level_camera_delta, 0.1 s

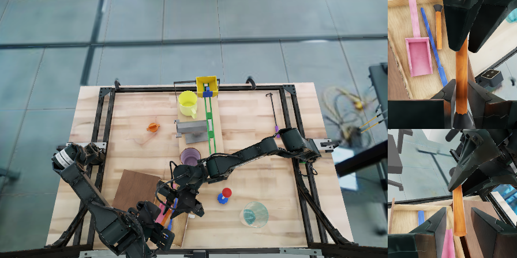R -102 863 59, -60 42 -68, -79 -46 41, 29. L -131 869 15, 40 91 12, 83 -31 -47, 12. Camera 1036, -2 92 40, 100 2 0

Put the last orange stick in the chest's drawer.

R507496507500500500501 L500500500500500500488
